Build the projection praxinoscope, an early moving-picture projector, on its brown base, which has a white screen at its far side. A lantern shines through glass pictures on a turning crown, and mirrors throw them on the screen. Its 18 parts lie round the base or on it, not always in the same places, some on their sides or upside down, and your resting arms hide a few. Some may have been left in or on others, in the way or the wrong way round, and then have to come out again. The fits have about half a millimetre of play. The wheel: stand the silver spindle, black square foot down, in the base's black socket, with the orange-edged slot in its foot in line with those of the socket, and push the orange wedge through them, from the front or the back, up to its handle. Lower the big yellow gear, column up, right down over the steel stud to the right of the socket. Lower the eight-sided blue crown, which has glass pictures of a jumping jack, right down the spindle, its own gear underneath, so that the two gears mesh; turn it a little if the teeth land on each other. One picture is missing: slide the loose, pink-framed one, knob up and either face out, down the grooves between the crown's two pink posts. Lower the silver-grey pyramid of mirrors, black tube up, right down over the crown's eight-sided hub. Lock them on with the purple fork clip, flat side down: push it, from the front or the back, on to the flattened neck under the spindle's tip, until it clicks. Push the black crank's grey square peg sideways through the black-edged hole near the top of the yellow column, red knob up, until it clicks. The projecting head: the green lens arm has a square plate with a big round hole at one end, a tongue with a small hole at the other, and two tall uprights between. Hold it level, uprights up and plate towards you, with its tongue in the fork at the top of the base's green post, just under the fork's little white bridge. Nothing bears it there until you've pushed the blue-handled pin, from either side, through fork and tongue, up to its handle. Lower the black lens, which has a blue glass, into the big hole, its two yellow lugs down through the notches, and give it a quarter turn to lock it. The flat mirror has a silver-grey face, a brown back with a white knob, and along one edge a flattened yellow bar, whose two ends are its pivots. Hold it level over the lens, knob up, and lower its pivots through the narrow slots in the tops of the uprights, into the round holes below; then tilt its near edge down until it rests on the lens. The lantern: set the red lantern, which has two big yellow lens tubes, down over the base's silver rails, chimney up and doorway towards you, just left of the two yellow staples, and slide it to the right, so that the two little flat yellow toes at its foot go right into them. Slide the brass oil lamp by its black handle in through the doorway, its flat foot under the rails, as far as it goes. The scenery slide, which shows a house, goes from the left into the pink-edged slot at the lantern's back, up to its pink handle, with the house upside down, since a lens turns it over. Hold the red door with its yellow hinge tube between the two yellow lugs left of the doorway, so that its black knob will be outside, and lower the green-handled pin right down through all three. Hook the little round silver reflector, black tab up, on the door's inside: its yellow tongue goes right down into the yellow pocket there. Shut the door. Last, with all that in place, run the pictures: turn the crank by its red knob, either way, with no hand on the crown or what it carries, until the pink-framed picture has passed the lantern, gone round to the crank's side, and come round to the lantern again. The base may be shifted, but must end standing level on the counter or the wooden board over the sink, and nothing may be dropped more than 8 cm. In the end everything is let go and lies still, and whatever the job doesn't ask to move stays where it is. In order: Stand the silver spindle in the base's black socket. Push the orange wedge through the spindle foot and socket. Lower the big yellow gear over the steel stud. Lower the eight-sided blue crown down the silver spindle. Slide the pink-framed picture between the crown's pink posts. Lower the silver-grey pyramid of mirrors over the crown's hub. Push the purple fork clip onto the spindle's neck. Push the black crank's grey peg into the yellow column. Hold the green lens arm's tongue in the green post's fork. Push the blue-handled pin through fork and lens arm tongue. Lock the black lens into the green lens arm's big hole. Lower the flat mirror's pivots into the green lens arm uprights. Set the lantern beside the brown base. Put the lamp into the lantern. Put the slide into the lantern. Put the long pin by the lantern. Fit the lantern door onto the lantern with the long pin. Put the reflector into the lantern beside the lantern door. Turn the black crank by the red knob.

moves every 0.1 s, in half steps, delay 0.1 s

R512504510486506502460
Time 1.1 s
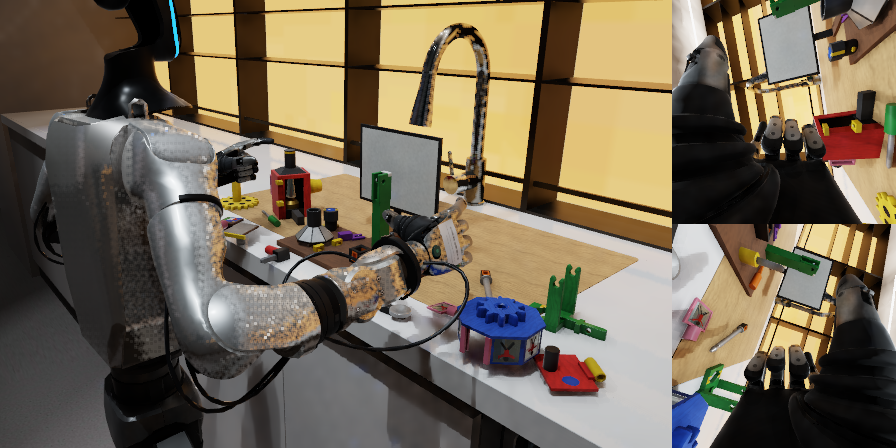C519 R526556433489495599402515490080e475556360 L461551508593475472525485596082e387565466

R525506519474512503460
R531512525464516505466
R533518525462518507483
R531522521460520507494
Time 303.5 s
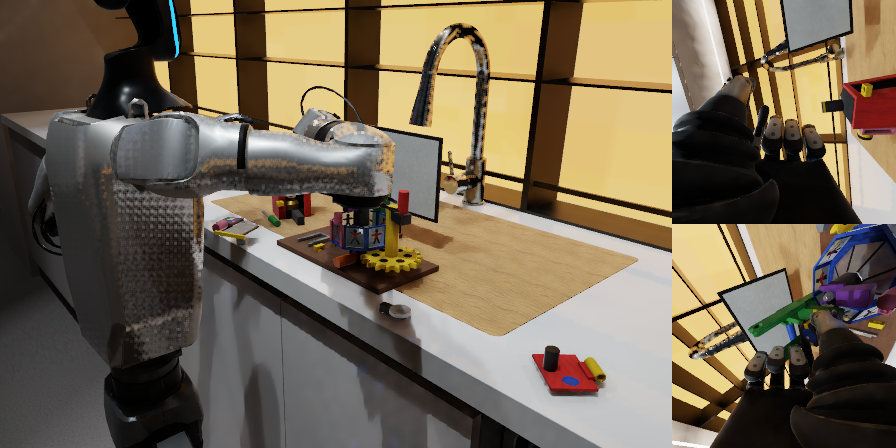C519 R505553476550579535536518409027e504527396 L453538516592466481511478597032e385563468

R500502500494460498490
R500500500496460498490
R500500500496458498490
R498500500496458496490
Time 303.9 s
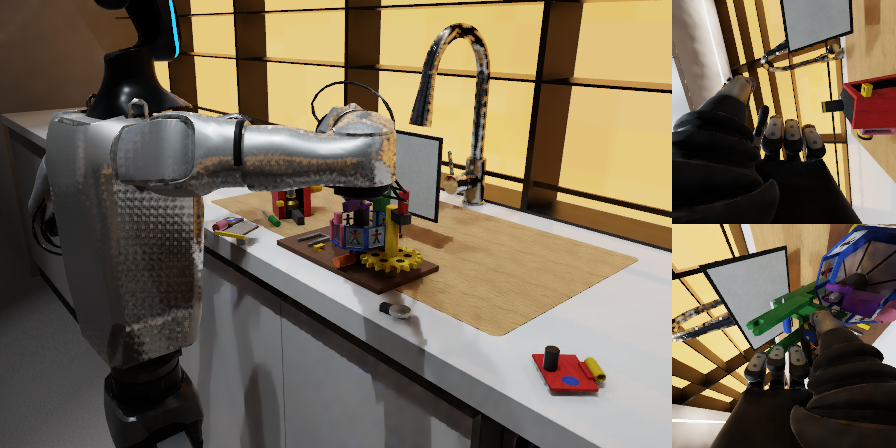C519 R505553476542580544554517418027e504524394 L453538516592466481511478597032e385563468

R500500500494458496490
R500500500494458496490
R500500500496456498490
R500500500496458498490
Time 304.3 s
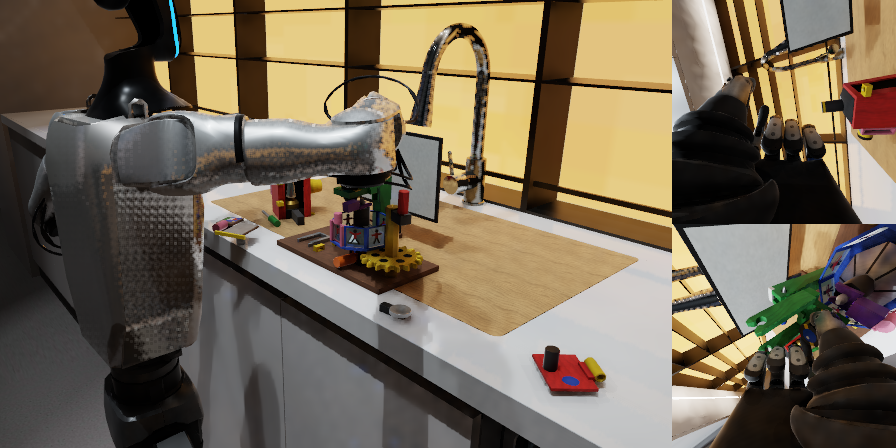C519 R504553477531580551574514434027e503522396 L453538516592466481511478597032e385563468

R500500500496458498490
R502500498496474498490
R502500498498488498490
hold
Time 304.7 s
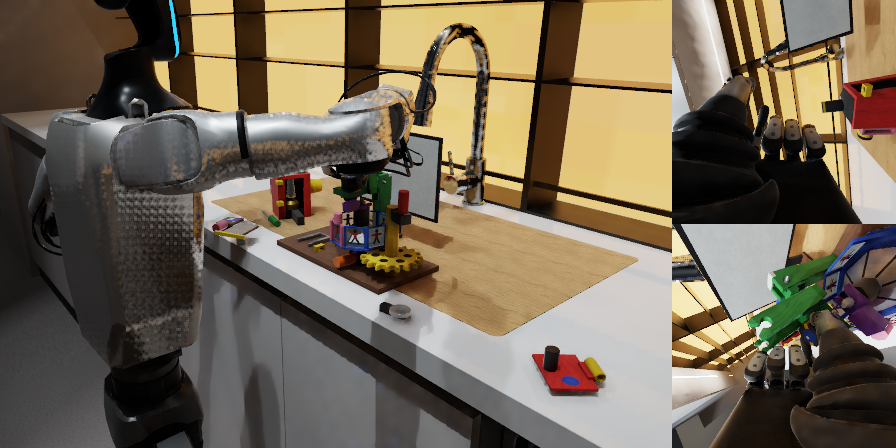C519 R504553477520581556586514450027e503520401 L453538516592466481511478597032e385563468

hold
hold
R500500498498500500514
R500502498500500500508
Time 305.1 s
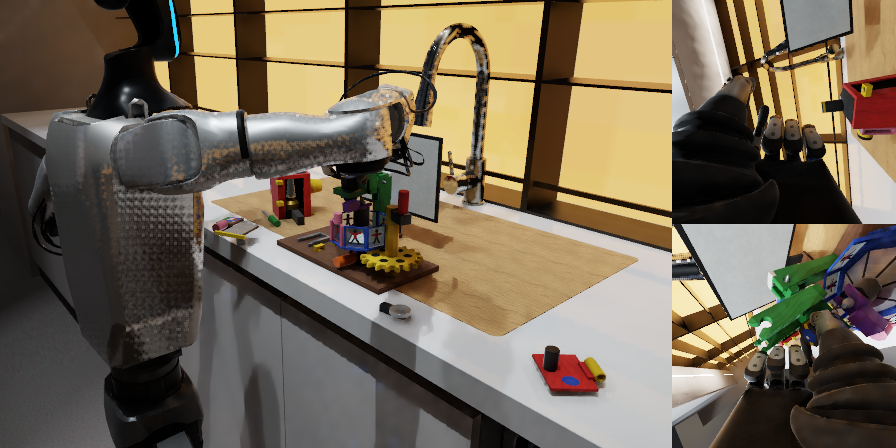C519 R504553477520581556586513451027e503520401 L453538516592466481511478597032e385563468

R498502498500506500500
R498496500502514500500
R496492500504526502500
R496492498504534504500
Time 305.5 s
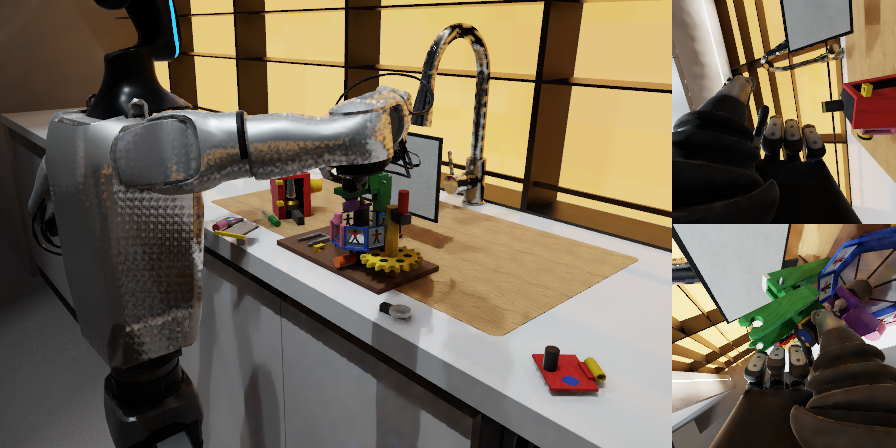C519 R504554477523582553584511446029e503521400 L453538516592466481511478597032e385563468

R494490500504538504500
R494490500504540504500
R496490502506540504500
R496490502506540506500
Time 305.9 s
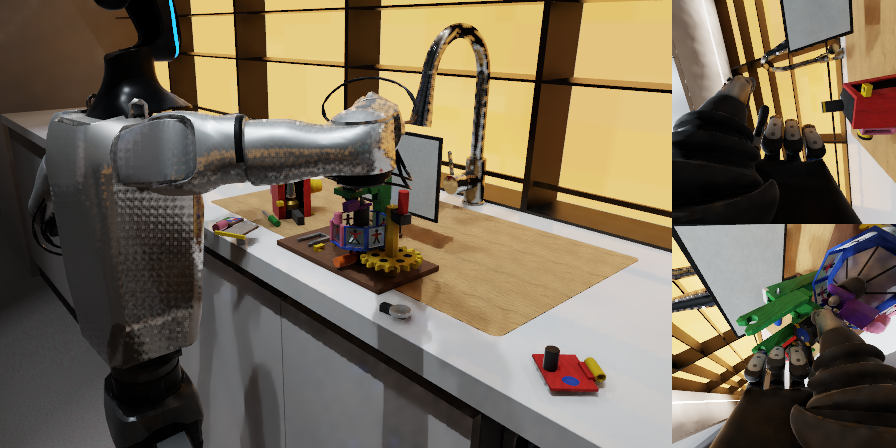C519 R504554476534581547569512429029e503523396 L453538516592466481511478597032e385563468

R498490502506540506500
R498490502506542504500
R498490502506542504500
R498490502506542504500
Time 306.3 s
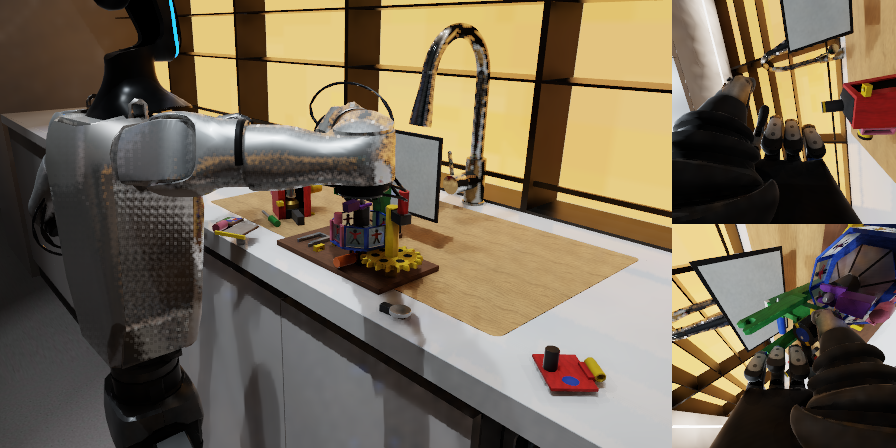C519 R504554476544581538550513415029e504525395 L453538516592466481511478597032e385563468

R500490502506540504500
R500490502506542504500
R502490500506528502500
R504490500506514502500
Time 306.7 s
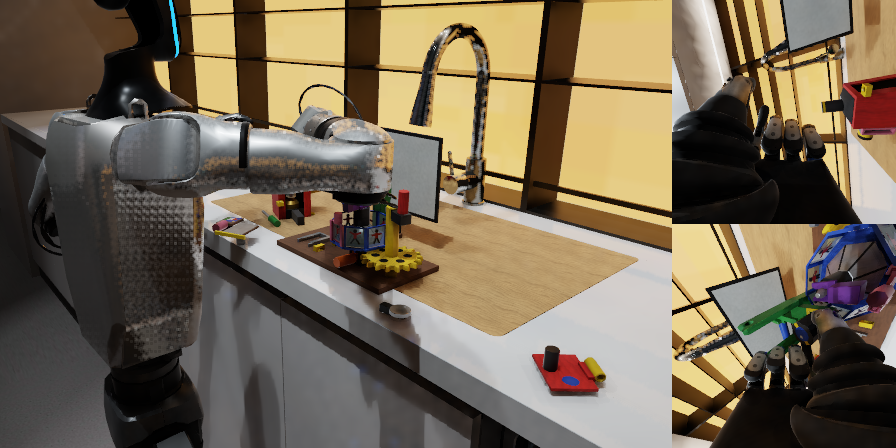C519 R503554476551582528530514406029e503528398 L453538516592466481511478597032e385563468

R506490500504506500469
R508490500504504500469
R506490500504504500476
R506490500504504500476
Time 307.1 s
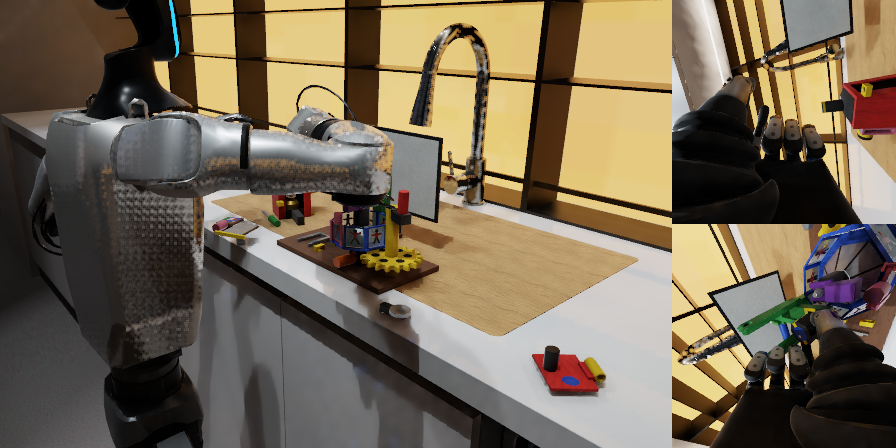C519 R503554476551582527527514405028e503528399 L453538516592466481511478597032e385563468

R506490500504504500476
R504492502504486500490
R504494502502470498490
R502496502500458498490
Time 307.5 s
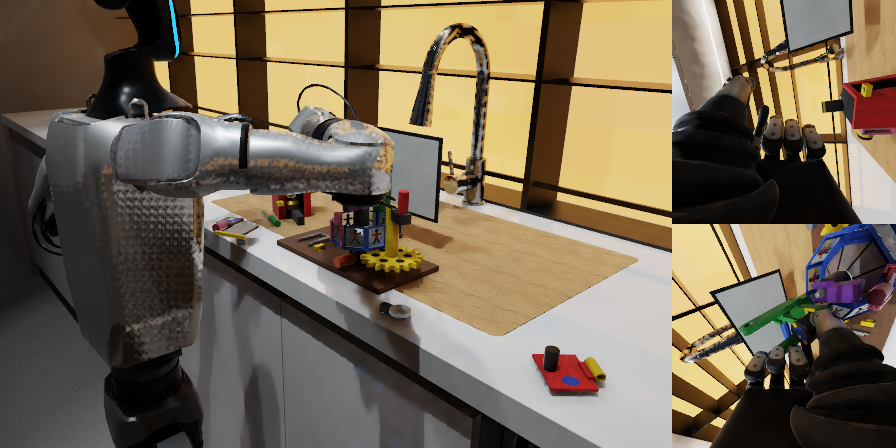C519 R503554476550581530531515406028e503528397 L453538516592466481511478597032e385563468

R500496502498456500490
R500496502498456500490
R502496500498458500490
R502496500498456498490
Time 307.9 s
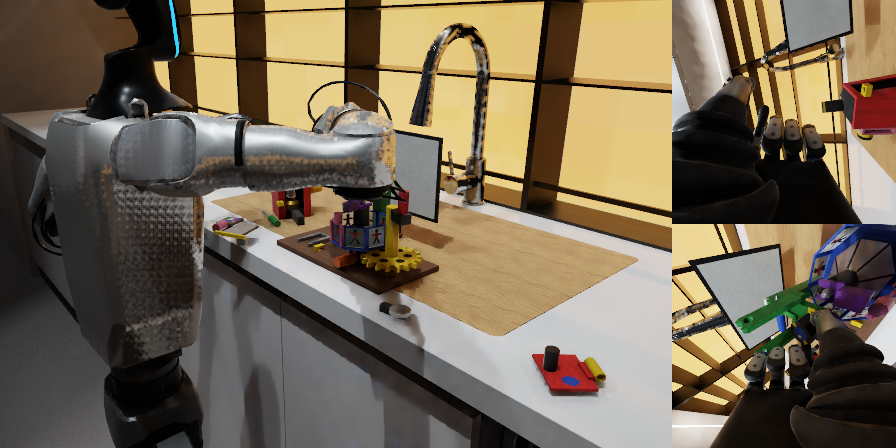C519 R503554476541581541555514418028e504525395 L453538516592466481511478597032e385563468

R502498500498456498490
R502498500498456498490
R502498500498456498490
R502498500500472498490
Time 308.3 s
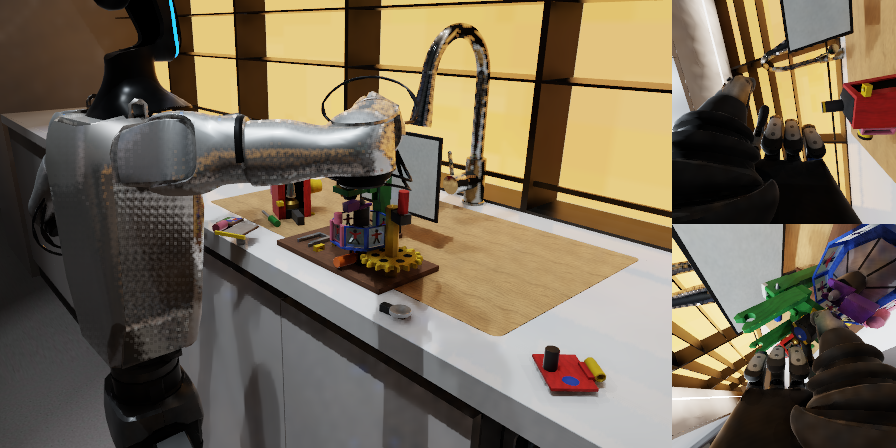C519 R503554476529582550575513435028e503522396 L453538516592466481511478597032e385563468

R502498500500486500490
hold
hold
R500496502
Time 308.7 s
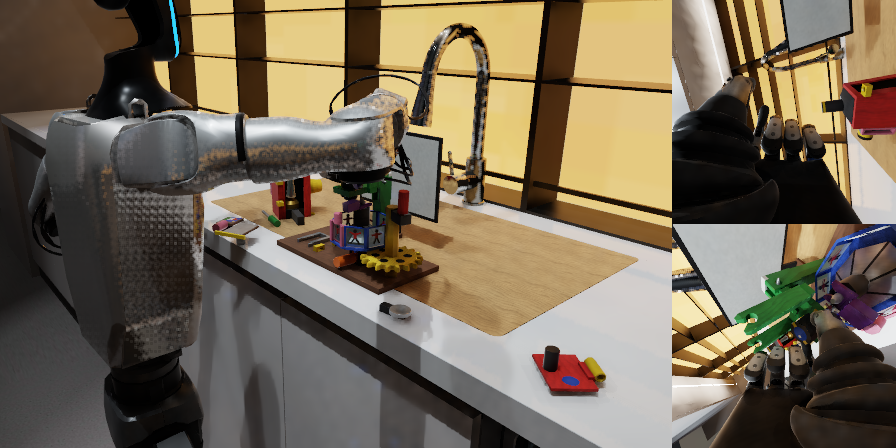C519 R503554476524582553581513443028e503522398 L453538516592466481511478597032e385563468

R500496502
hold
hold
hold
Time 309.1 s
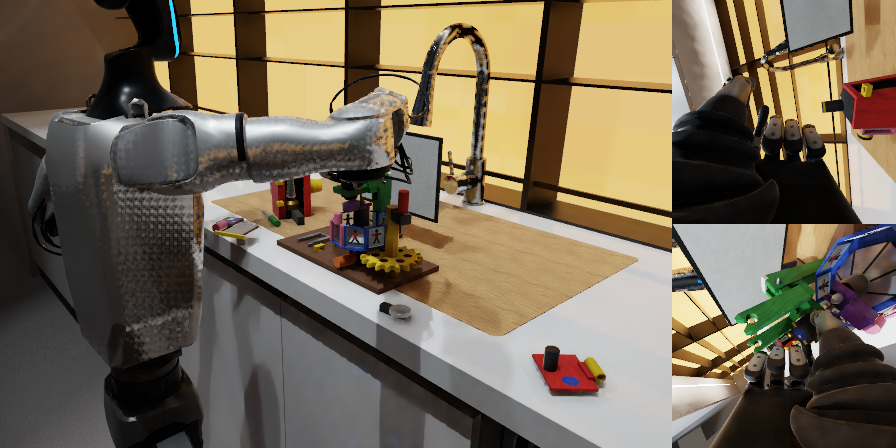C519 R503554476524582552581513443027e503521398 L453538516592466481511478597032e385563468

hold
hold
R500498502500502500514
R500498502500502500509
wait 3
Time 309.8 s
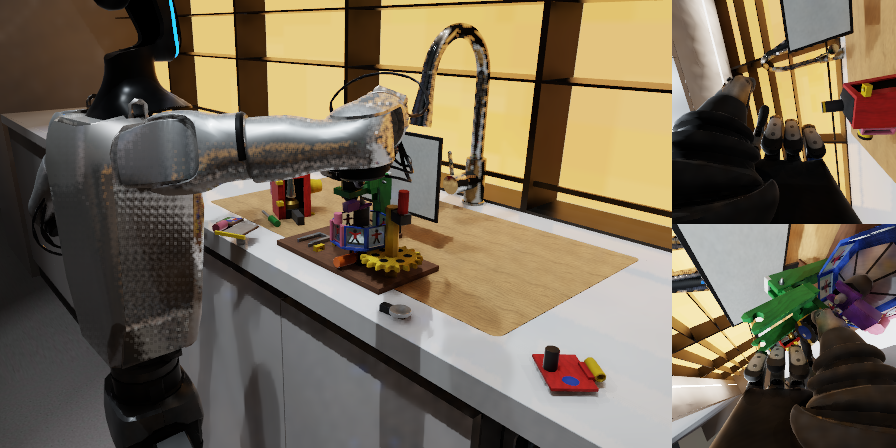C519 R503553476525581553581513442030e503521398 L453538516592466481511478597032e385563468

hold
R500500502496498502500
R502498504494498502500
R504500504496512502500
R504504498498526502500
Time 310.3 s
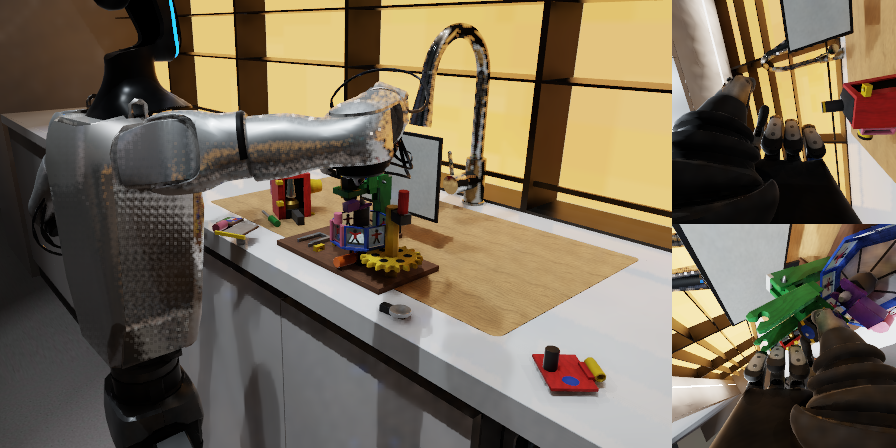C519 R503552477525582551580512442030e503521399 L453538516592466481511478597033e385563468

R500502498500534502500
R496496500502534502500
R496496500502536502500
R498498500502536502500
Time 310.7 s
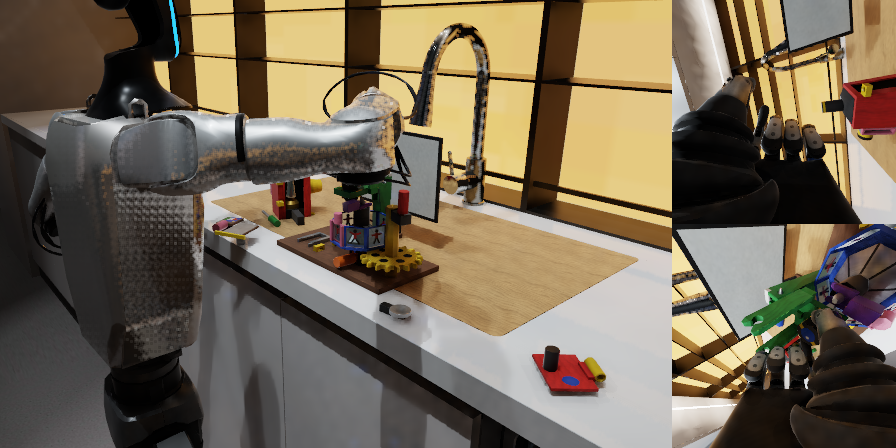C519 R504553477534583544567511427030e503522397 L453538516592466481511478597033e385563468

R498498500502536502500
R500498498504536502500
R498498500504524502500
R498498500502510502500
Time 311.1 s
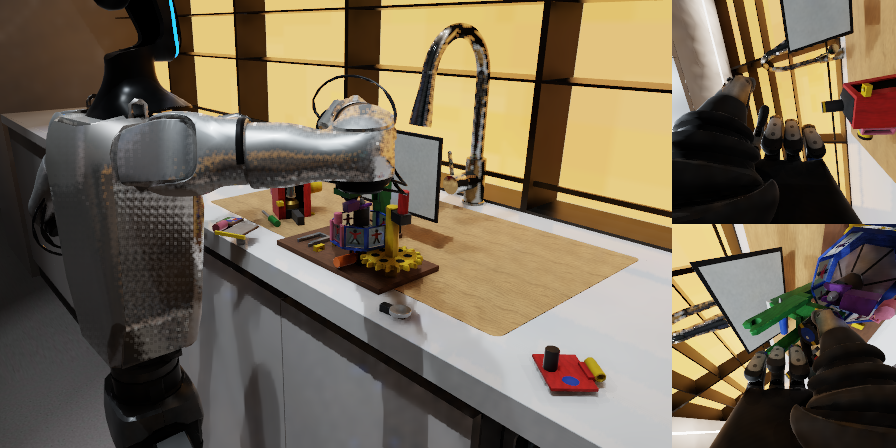C519 R504553476542583537550512415030e504524396 L453538516592466481511478597033e385563468

R498498500500502500468
R500500500500500500468
R500500500502500500475
R498498500502500500475
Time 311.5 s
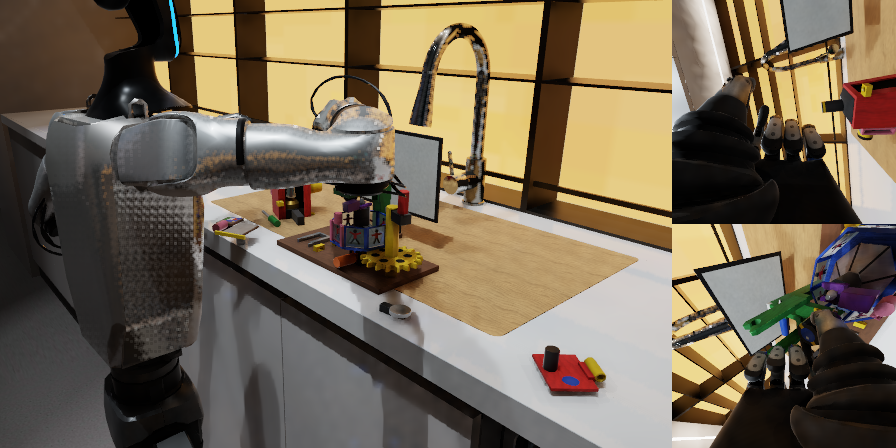C519 R504553476543583536548513413028e504524396 L453538516592466481511478597033e385563468

R500498500502500500475
R500500500500488498490
R500502500500476498490
R498502500498466498490
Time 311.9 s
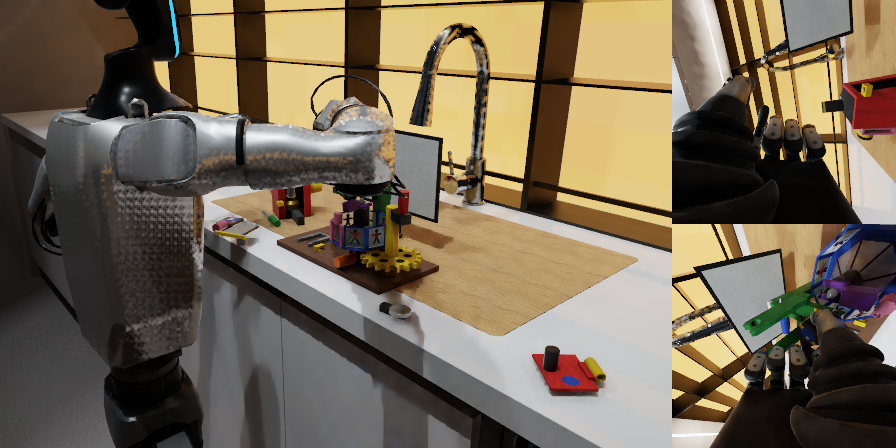C519 R504553476541583538551514415028e504524396 L453538516592466481511478597033e385563468

R500502500498464498490
R500502500498464498490
R500502500498464498490
R498502500498464498490
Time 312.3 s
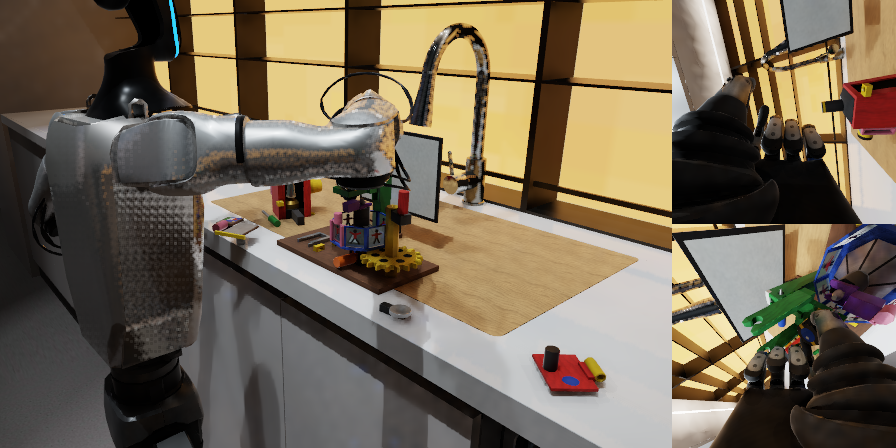C519 R504553477533583546567514427028e503522396 L453538516592466481511478597033e385563468

R500502500498464498490
R500502500498476498490
R500502498498490498490
hold
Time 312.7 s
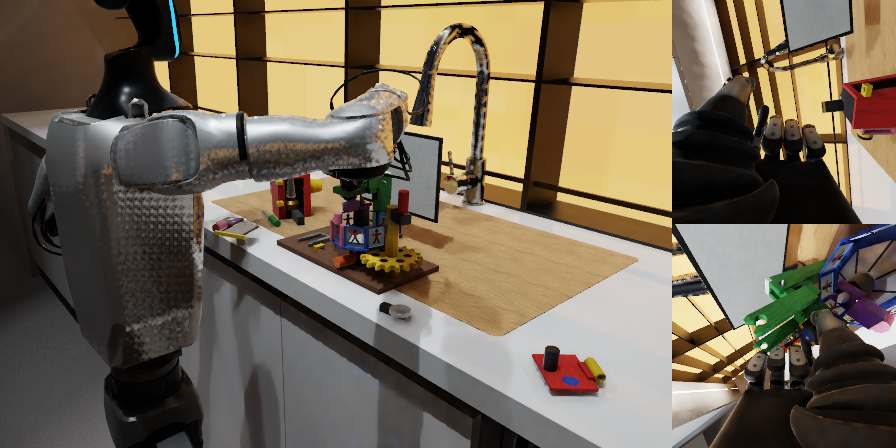C519 R503553477525583550579513440028e503521399 L453538516592466481511478597033e385563468

hold
hold
R502502500
R500504500
hold
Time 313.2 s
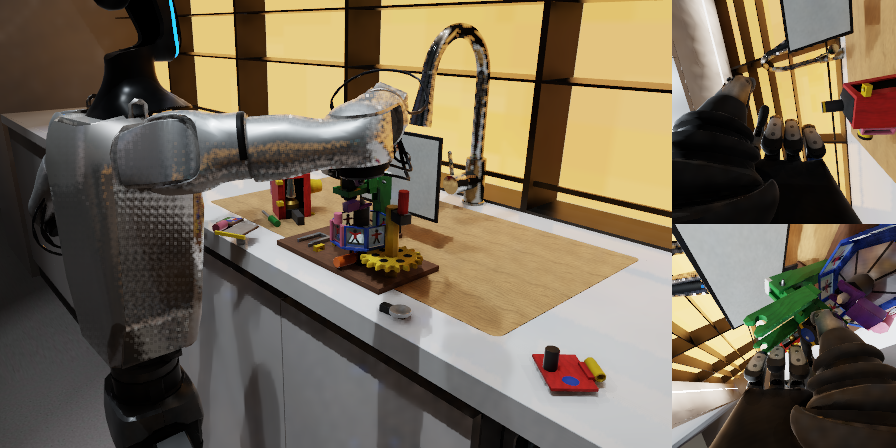C519 R504553477525583550579512440028e503521399 L453538516592466481511478597033e385563468

hold
R500502500500492500490
R500502500500482500490
R500504500498476502490
R500504500496474500490
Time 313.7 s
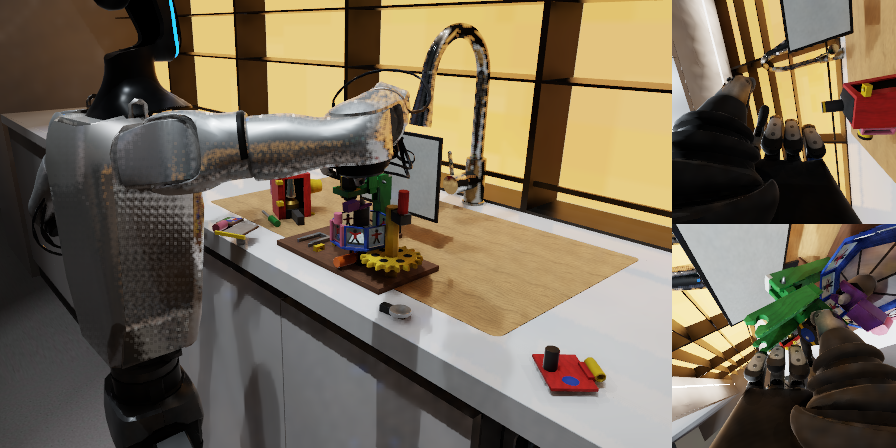C519 R503553477522582552583512445028e503520401 L453538516592466481511478597033e385563468

R500504498496474500490
R500504498498474500490
R500504498498474500490
R500504498498474500490
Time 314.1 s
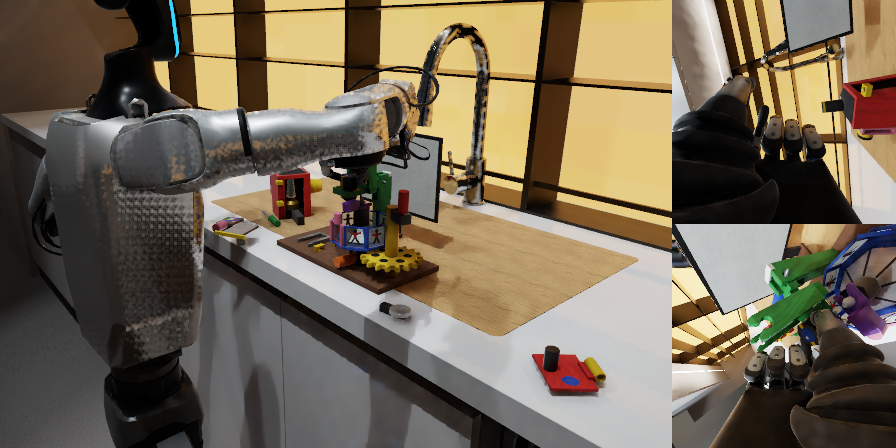C519 R503553478513583554591512461028e502519405 L453538516592466481511478597033e385563468

R500504498498484500490
R500502498498492500490
hold
hold
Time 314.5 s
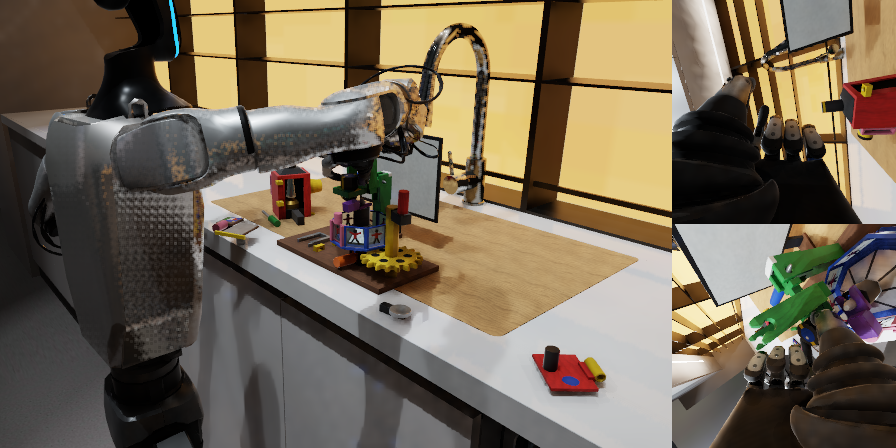C519 R503553478509583555594512467028e501519408 L453538516592466481511478597033e385563468

hold
hold
hold
hold
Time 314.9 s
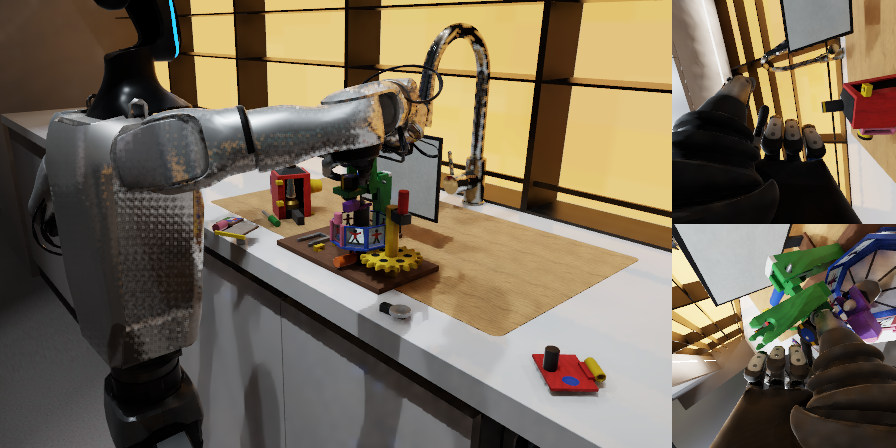C519 R503553477509583555594511468028e501519408 L453538516592466481511478597033e385563468

R500502500500500500515
R500500500500500500515
R498498496500500500510
R500496492
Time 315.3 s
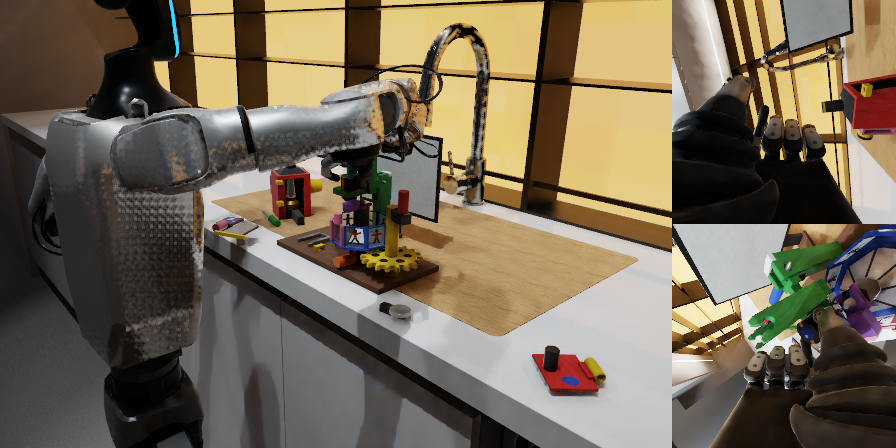C519 R503553477508584554594512468034e501518408 L453538516592466481511478597033e385563468

R495490484
R493486482
R492486486
R494490490
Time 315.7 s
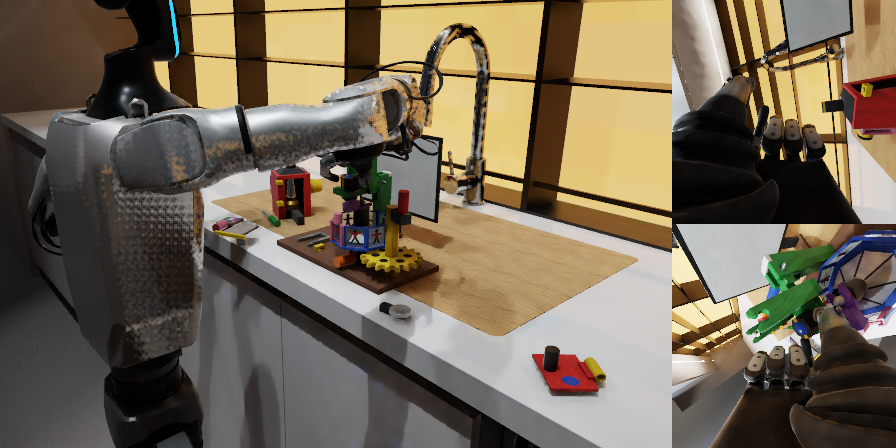C519 R502552474509584554594510468035e502518405 L453538516592466481511478597033e385563468

R496490490
R496490488
R494490486
R494490486
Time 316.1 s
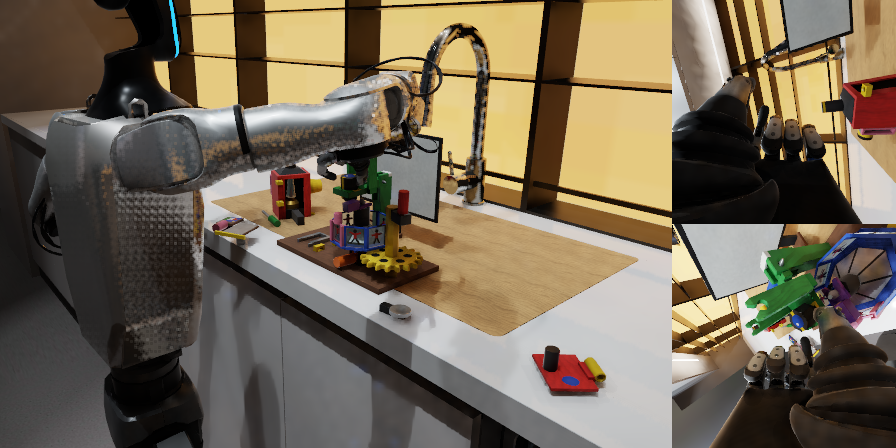C519 R501551472509584554594510468035e502517402 L453538516592466481511478597033e385563468

R496492490
R498494496
R500496500
R502496502
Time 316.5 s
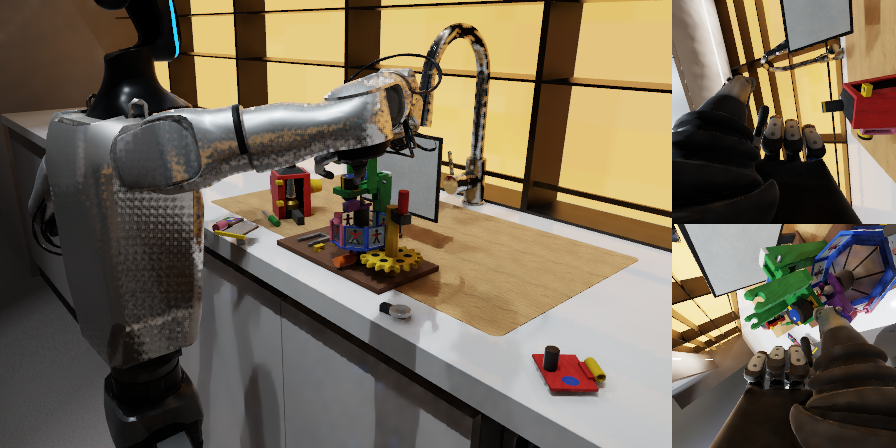C519 R500550470509584554594510469035e502516400 L453538516592466481511478597033e385563468

R502496502
R502496502
hold
hold
hold
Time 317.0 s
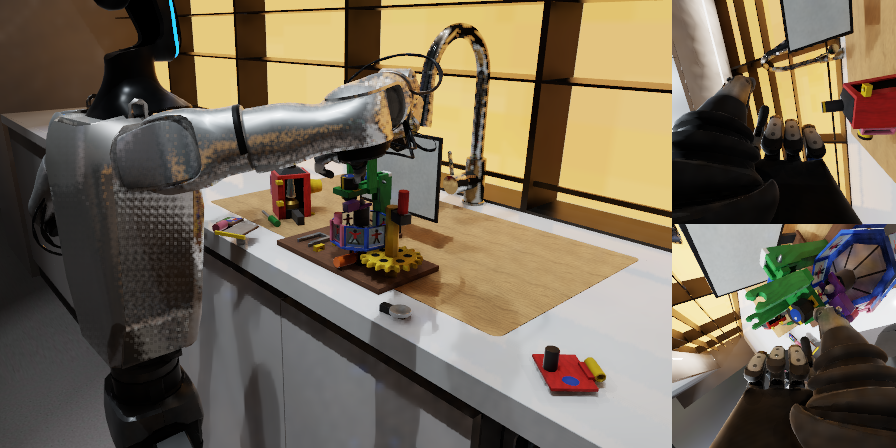C519 R500550471508584554594511468035e502516400 L453538516592466481511478597033e385563468

hold
L512508486510504508521
L523516471523510515521
L533522461533514523510
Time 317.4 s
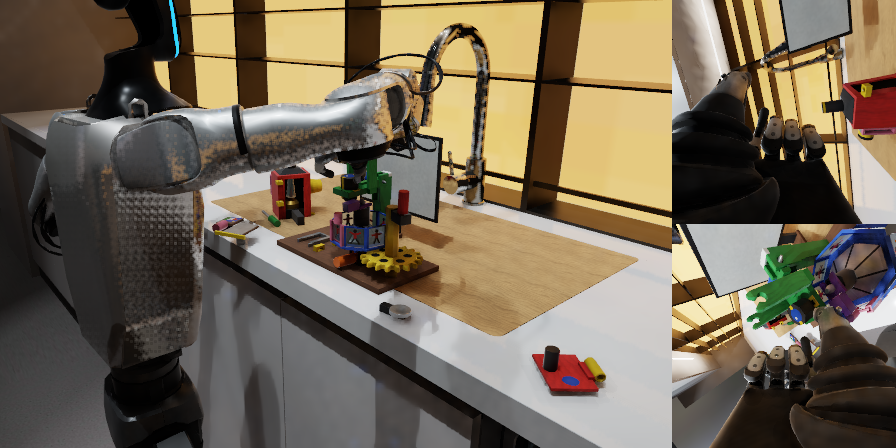C519 R500550471508584554594511468035e502516400 L454539515593469479513475596046e385563468

L535524459537516523500
L533524461537516523500
L531526465535516523500
L529526467535516525500
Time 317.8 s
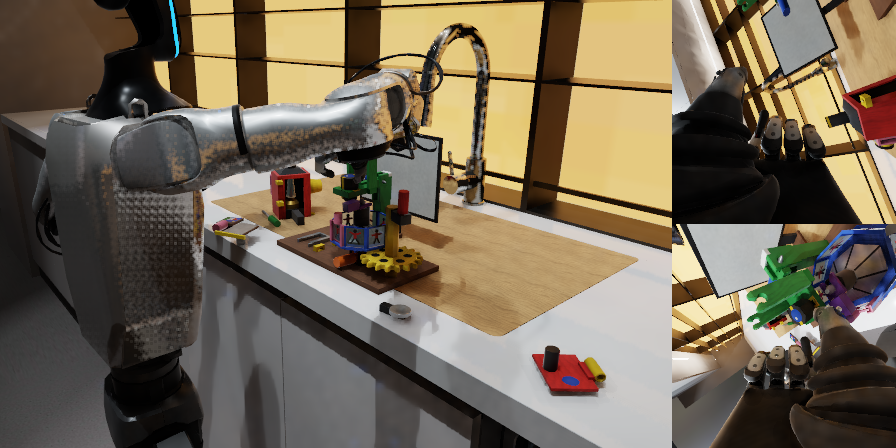C519 R501550471508583554594511468035e502516400 L459542508593487466526458587051e387562469

L527526469535516525500
L525526471537514523500
L523526473537514523500
L521524475535516523500
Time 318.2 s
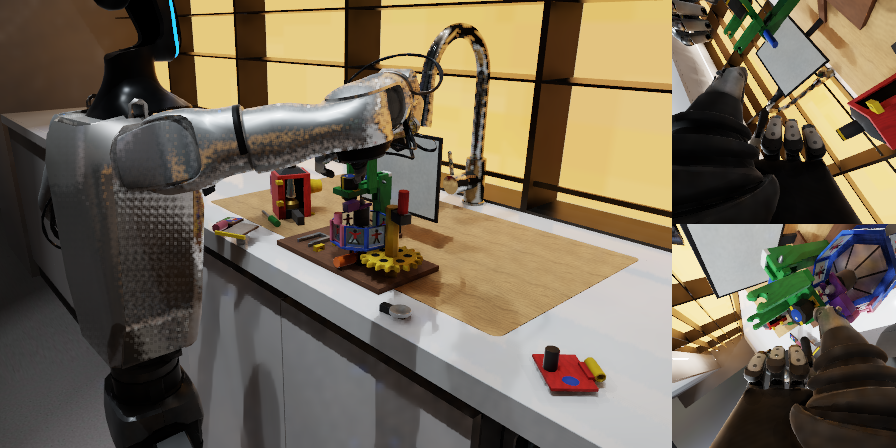C519 R501550471508583554594511468035e502516400 L465547503589511457542444572051e388561472

L519524475535516523500
L515524477535514523500
L513524480535514523500
L511522482535514523500
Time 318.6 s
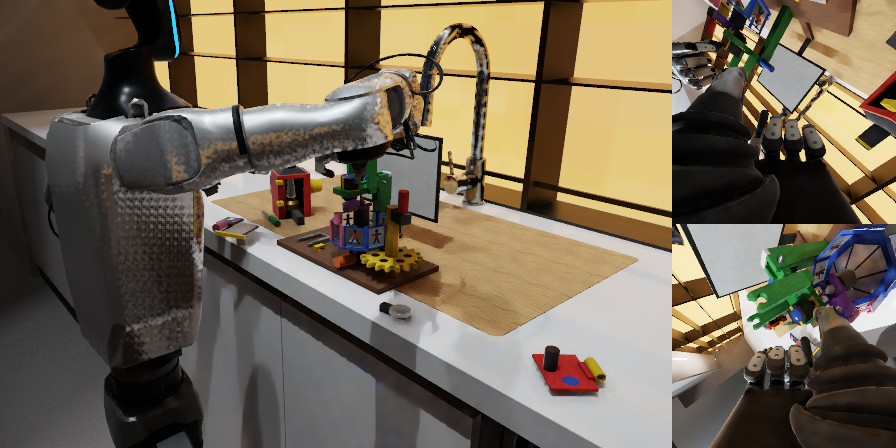C519 R501550471508583554594511468035e502516400 L467550499583530453554438556051e389559475

L509522484535514523500
L505522484533514523500
L503520484533514523500
L502518486535514523500
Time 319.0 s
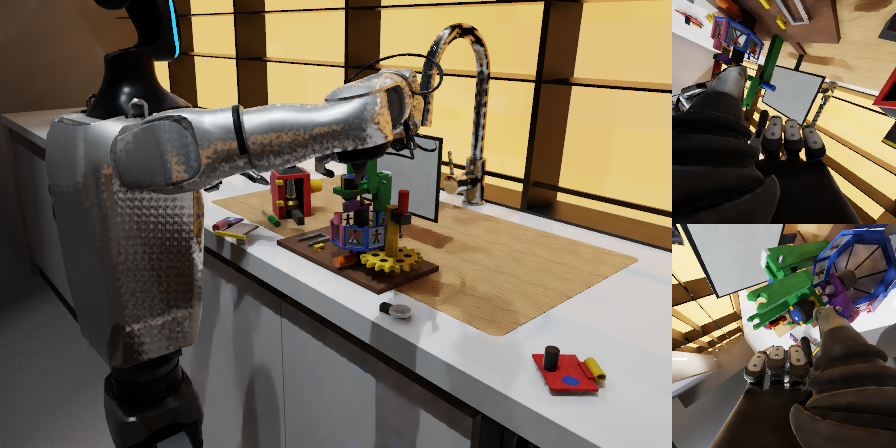C519 R501550471508583554594511468035e502516400 L469554495572554456569437535051e390556478

L500518486535514523500
L497516484535516523500
L496516486535516521500
L492516488535516521500
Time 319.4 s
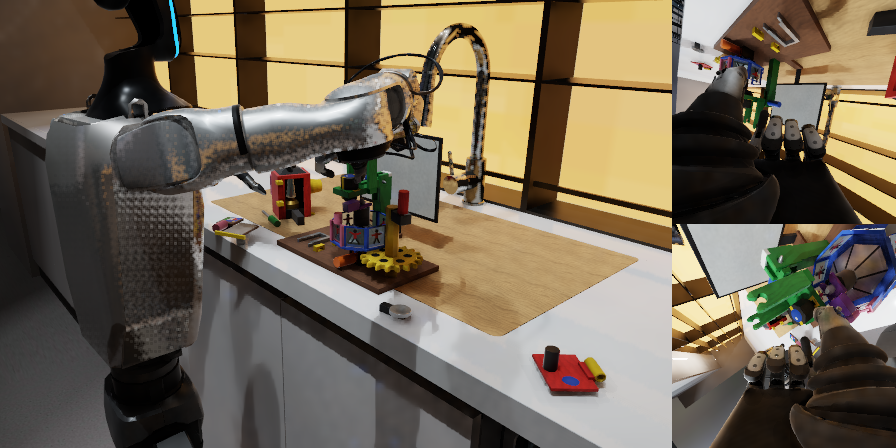C519 R501550471508583554594511468035e502516400 L468558492558572463580442514051e390552481

L488516488535514521500
L486516490535514523500
L484514493535514521500
L480514495535514521500
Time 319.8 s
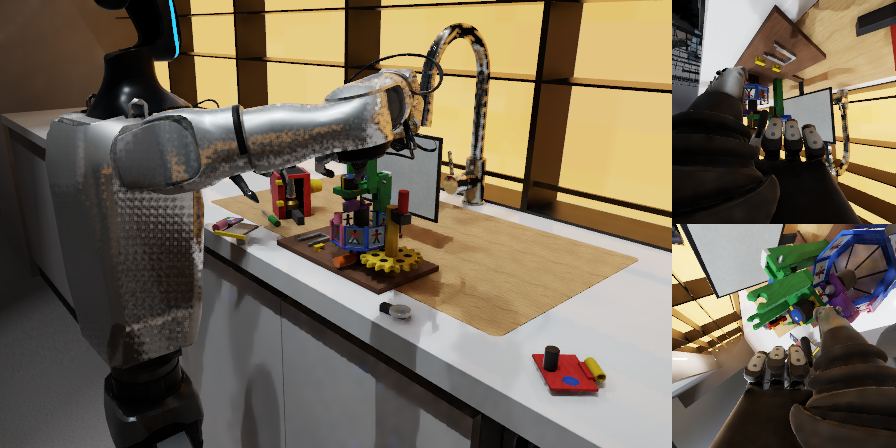C519 R501550471508583554594511468035e502516400 L466561490546585474588452497051e389549482

L478516495535514521500
L474516499535514521500
L472518501535514521500
L468520503535512521500
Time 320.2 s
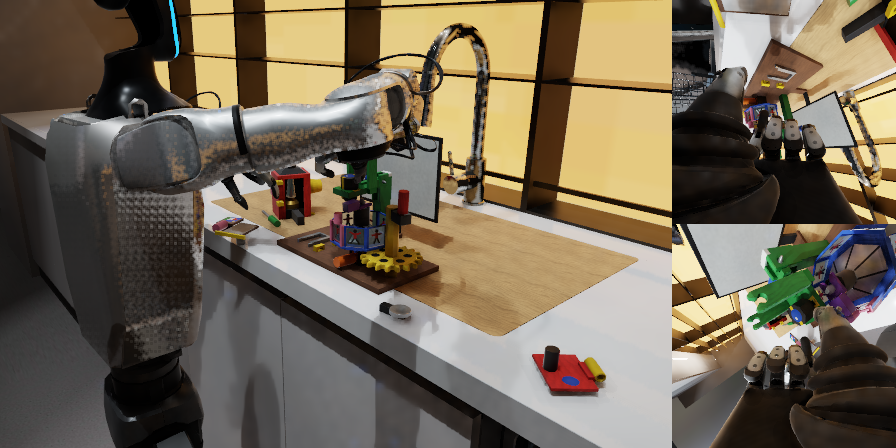C519 R501550471508583554594511468035e502516400 L462565489531594489592467479051e388544483

L466522505535512519500
L464520509533512519500
L468516511531512515500
L476512511524510511500
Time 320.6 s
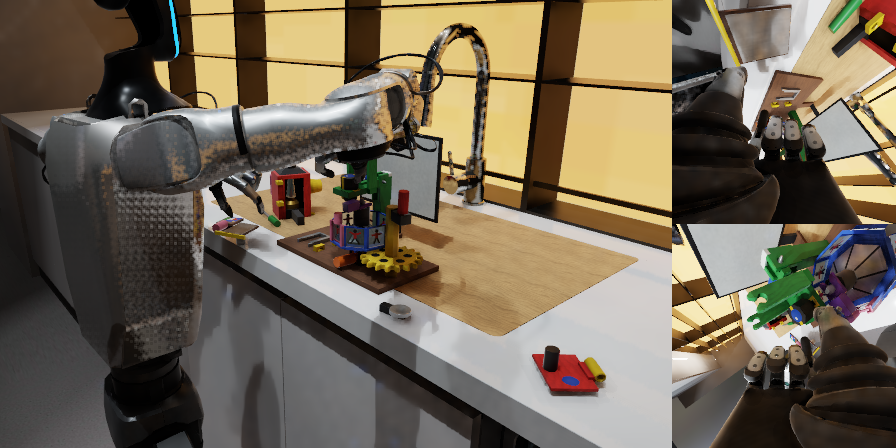C519 R501550471508583554594511468035e502516400 L455570489518598507593486466051e385541482

L480510511518506507500
L484506511514504506500
L486506510512504506500
L488504510510504504500
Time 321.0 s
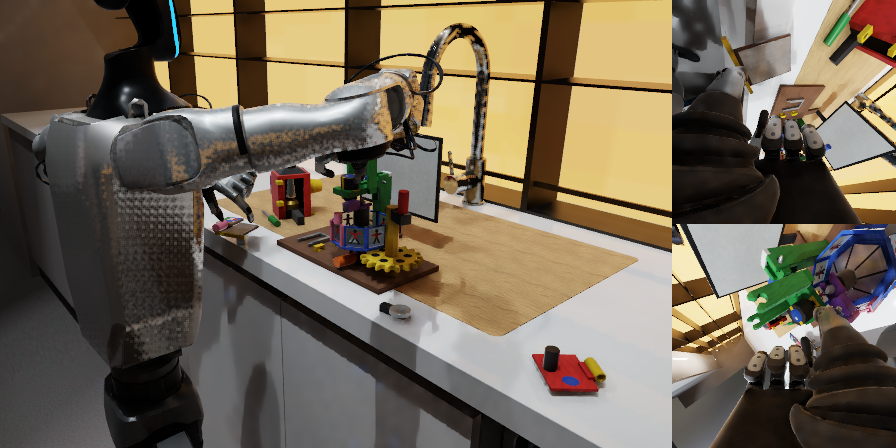C519 R501550471508583554594511468035e502516400 L451573490512598518592496460051e384540481

L488504510510502504500
L488504508510502504500
L490502508510502504500
L494500508
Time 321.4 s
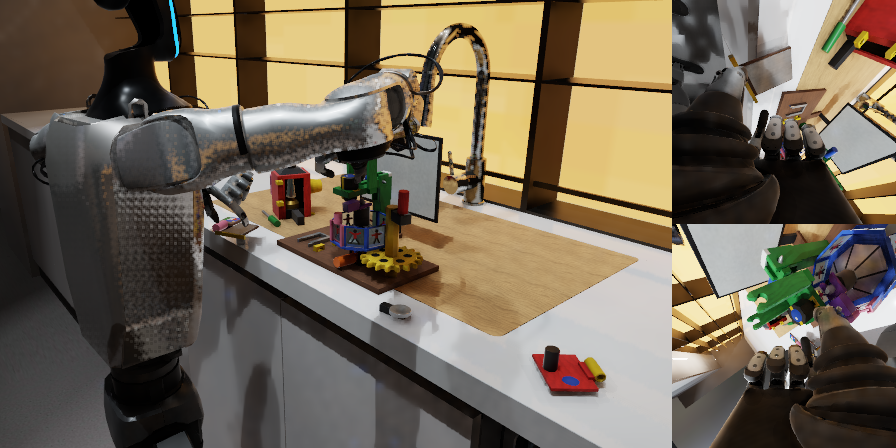C519 R501550471508583554594511468035e502516400 L449574490509597523591502458051e383540481

L500498506
L502496504
L502496504
L502496504
